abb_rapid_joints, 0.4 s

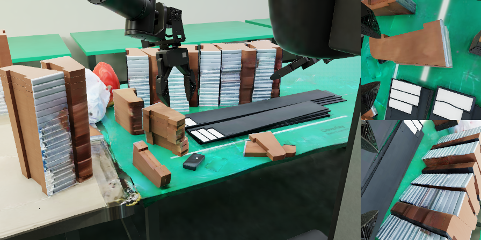R joints 4 -69 38 -119 -55 9 -14, 406 -216 169, 70 39 -60, 49 -87 0, 92. L joints -68 49 -93 -92 163 30 72, 351 186 153, -20 -5 -98, 23 -97 0, 72. Camera -537 591 524, 83 -38 -40, -42 -91 -1
T_ROB_R: MoveAbsJ [3.7,-69.3,38.1,-118.8,-54.7,8.8,-13.7], vmax, fine, tool0;
T_ROB_R: g_MoveTo 92.4;
T_ROB_L: MoveAbsJ [-68.4,49.3,-93.1,-92.2,162.5,29.7,72.1], vmax, fine, tool0;
T_ROB_L: g_MoveTo 72.1;

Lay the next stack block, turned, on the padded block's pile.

T_ROB_R: g_MoveTo 92.2;
T_ROB_L: MoveAbsJ [-68.9,49.5,-92.9,-87.8,164.2,32.6,71.5], vmax, fine, tool0;
T_ROB_L: g_MoveTo 71.8;
